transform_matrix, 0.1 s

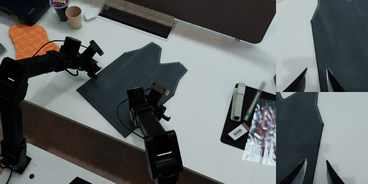R 421 -82 58, 68 -14 -71, -19 -98 1, 33. L 490 224 58, 60 -36 -72, -51 -86 1, 33. Camera -189 -271 1253, 46 21 -87, 42 -91 1
right matrix: 0.702 -0.195 0.685 0.421 -0.135 -0.981 -0.140 -0.082 0.699 0.006 -0.715 0.058; gripper: 0.033
left matrix: 0.621 -0.510 0.596 0.490 -0.363 -0.860 -0.358 0.224 0.695 0.006 -0.719 0.058; gripper: 0.033

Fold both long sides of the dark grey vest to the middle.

right matrix: 0.699 -0.196 0.688 0.426 -0.135 -0.981 -0.143 -0.082 0.702 0.007 -0.712 0.052; gripper: 0.032
left matrix: 0.620 -0.510 0.596 0.495 -0.363 -0.860 -0.359 0.222 0.696 0.006 -0.718 0.053; gripper: 0.032
